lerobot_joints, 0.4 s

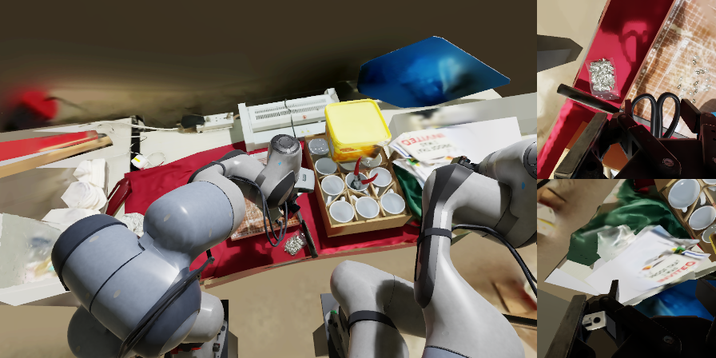R joints -28 -65 -15 -155 -17 122 5, 244 -508 419, 40 -32 -86, 62 79 -1, 88. L joints -13 -13 -30 -147 -8 135 17, 318 -32 163, -1 3 -100, 80 61 1, 61. Camera -123 16 1096, 51 -2 -86, -6 -100 -1
{"right_j1.pos": -27.7, "right_j2.pos": -65.1, "right_j3.pos": -15.4, "right_j4.pos": -155.4, "right_j5.pos": -17.0, "right_j6.pos": 122.1, "right_j7.pos": 5.1, "right_grip.pos": 100, "left_j1.pos": -12.8, "left_j2.pos": -13.0, "left_j3.pos": -29.5, "left_j4.pos": -147.4, "left_j5.pos": -8.1, "left_j6.pos": 134.8, "left_j7.pos": 17.0, "left_grip.pos": 69}

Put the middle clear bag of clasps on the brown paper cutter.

{"right_j1.pos": -27.7, "right_j2.pos": -65.1, "right_j3.pos": -15.4, "right_j4.pos": -155.4, "right_j5.pos": -17.0, "right_j6.pos": 122.1, "right_j7.pos": 5.1, "right_grip.pos": 100, "left_j1.pos": -12.5, "left_j2.pos": -12.1, "left_j3.pos": -29.6, "left_j4.pos": -144.8, "left_j5.pos": -7.8, "left_j6.pos": 132.7, "left_j7.pos": 16.3, "left_grip.pos": 26}
